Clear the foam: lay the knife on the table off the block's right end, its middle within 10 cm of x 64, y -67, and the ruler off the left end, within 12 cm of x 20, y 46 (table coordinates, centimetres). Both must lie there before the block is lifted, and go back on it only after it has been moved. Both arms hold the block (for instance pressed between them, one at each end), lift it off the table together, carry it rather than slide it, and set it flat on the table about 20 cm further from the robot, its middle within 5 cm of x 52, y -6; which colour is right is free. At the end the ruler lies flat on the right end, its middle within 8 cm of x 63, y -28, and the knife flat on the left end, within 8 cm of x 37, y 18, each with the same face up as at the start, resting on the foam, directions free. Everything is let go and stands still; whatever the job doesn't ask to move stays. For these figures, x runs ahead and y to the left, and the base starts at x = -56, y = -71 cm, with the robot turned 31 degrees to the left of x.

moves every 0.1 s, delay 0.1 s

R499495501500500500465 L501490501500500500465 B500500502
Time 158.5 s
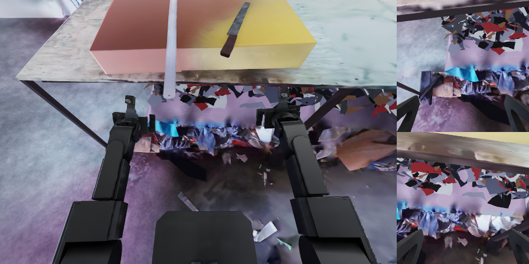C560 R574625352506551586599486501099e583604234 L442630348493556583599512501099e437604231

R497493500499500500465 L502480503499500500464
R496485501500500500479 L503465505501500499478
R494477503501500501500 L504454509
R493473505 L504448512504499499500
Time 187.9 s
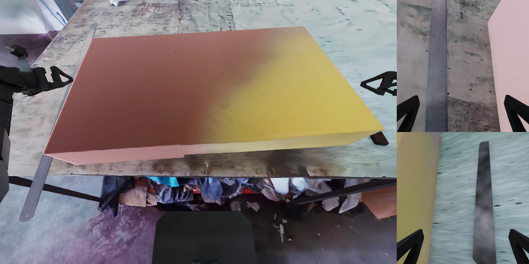C559 R649596362473565571595529509099e629565256 L370602364515569571595471509099e389569257

R489483527499501510500 L500467483506498492500
R478496520499498508500 L502474486505499493500
R470502517499499506500 L511483488504499496500
R469498515500500503500 L520489491503498498500
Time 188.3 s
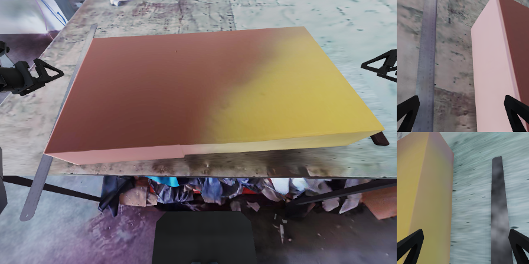C559 R643593370467563570591541506099e626561266 L373594359520565574592461509099e389573251

R466493514502498501500 L525492491503500498500
R476496509 L522494495503501498500
R481495506 L514494495503499498500
R486495505501500500500 L508493495503498499500
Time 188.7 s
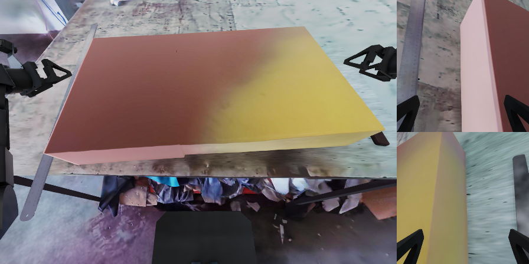C559 R633593374465563570590543507099e622566268 L382593358521563574591460508099e392577247

R483496505502499501500 L510495495
R484497506 L509497495502499498500
R488498503 L505496495
R492497502 L502496495
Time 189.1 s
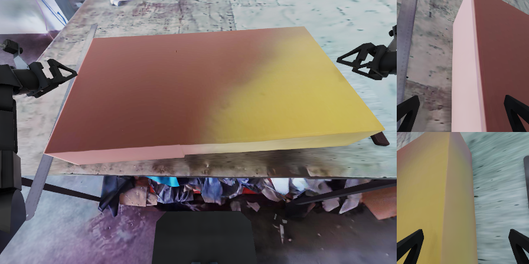C559 R627593376464562570590544508099e620568269 L388593357523562575591458507099e394580246

R493496502 L502496496
R492497503501499500500 L501497496
R492498503 L501498495
R493498502 L500498495501499499500
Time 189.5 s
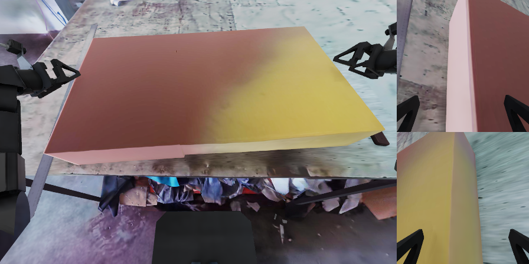C559 R624593377463561570589544508099e619569269 L391593357523562575590458507099e395581246

R495497501 L498497496
R497497500 L495496497
R499498499 L494496497
L494496497
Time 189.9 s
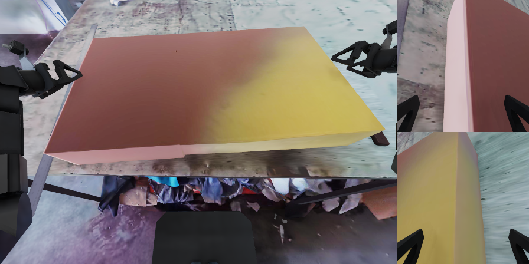C559 R623592378463561570589544508099e619569269 L391594357523562575590458507099e395581245

L494496497
L496498497
L498499498
hold
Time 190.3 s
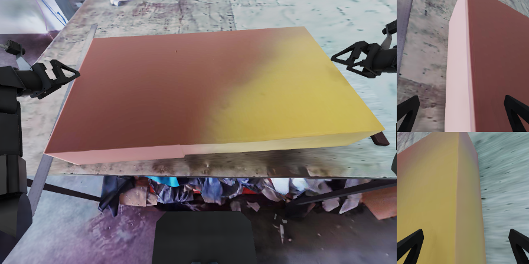C559 R623592377463561570589544509099e619569269 L390593356523561576590457507099e395582245

hold
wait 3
R493501499 L507501500
R486501499 L514501500
R475502498 L524502500
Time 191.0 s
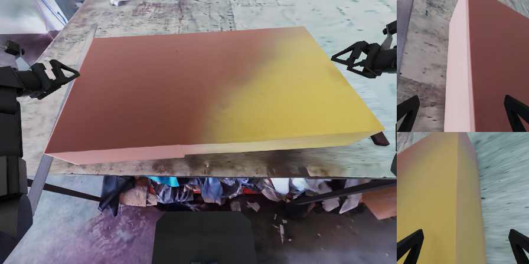C559 R622592377464562570590544508099e618571268 L392593356522561576590457508099e397583244

R469501498 L530503500
R467500497 L533503500
R468499497 L535503500
R469498500502496501500 L536504501500505500500
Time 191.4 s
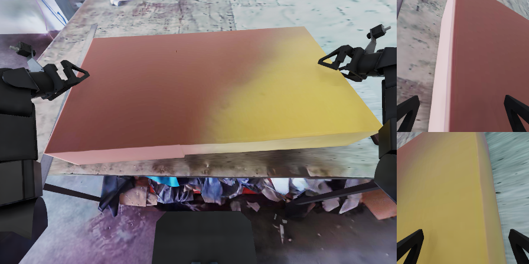C559 R610595375464562570589544507099e614577266 L400593356521560577589456510099e401587244

R472498502502494502500 L537505502500507499500
R477499503501495502500 L526505502499506499500
R473499503501495503500 L528505502499507499500
R469500503501494503500 L532505502499508499500
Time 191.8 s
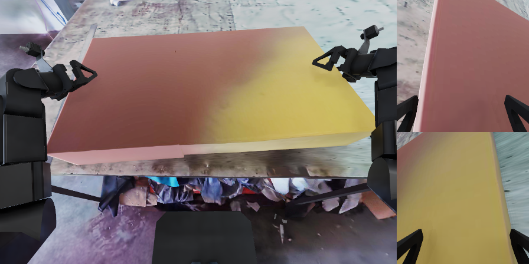C559 R608594375463561570589545509101e612579265 L405593356523559577589455508100e403588245

R466500504501493503500 L535506502499508498500
R463501504501492503500 L538505503499509498500
R461501504501492504500 L541506503499509497500
R459501505501492504500 L543506503500510497500
